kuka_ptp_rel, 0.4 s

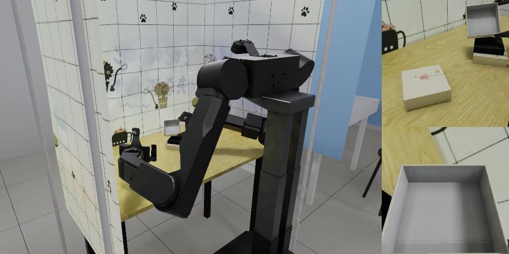R joints -22 13 37 -93 25 20 34, 510 -16 108, 84 37 -40, 53 -37 77, 83. L joints -13 -39 9 95 36 -45 -5, 360 298 126, 74 -65 -17, -66 -75 0, 99. Camera -562 792 598, 72 -60 -34, -64 -77 0

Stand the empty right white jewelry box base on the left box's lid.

R: PTP_REL {A1 -1.83, A2 -6.43, A3 -2.61, A4 5.72, A5 -12.21, A6 5.47, A7 0.84}
R: GRIP(80.1)
